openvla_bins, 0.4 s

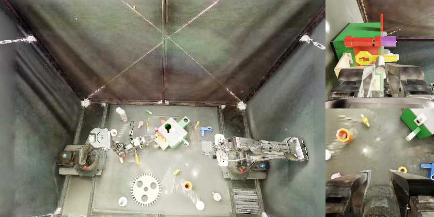R 255 240 970, -29 42 86, 2 -89 45, 27. L -56 186 1198, 88 -42 22, 1 -43 -90, 13. Camera 1250, 1 -44 -90

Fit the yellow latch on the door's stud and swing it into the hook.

128 128 128 128 128 128 122 130 127 129 128 128 128 0
